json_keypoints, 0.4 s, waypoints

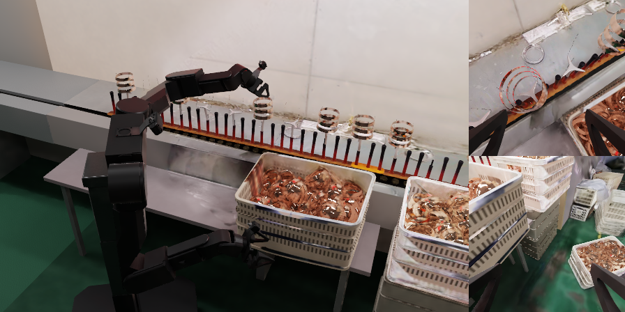R 557 -239 280, 93 -3 -36, -3 -100 0, 99. L 662 472 534, 61 32 -72, 46 -89 0, 86. Base. Camera 284 -1305 1425, 12 82 -56, 99 -14 0
{"right": {"points": [444.8, -235.5, 322.8, 558.4, -179.3, 279.4, 555.0, -298.3, 279.6]}, "left": {"points": [588.7, 433.8, 621.5, 686.8, 424.7, 534.7, 637.4, 518.9, 534.3]}, "base": [0.0, 0.0, 0.000]}

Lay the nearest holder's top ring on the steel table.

{"left": {"points": [627.4, 452.2, 594.8, 703.4, 467.7, 499.7, 676.3, 511.4, 499.1]}, "base": [-0.2, 0.1, 0.000]}
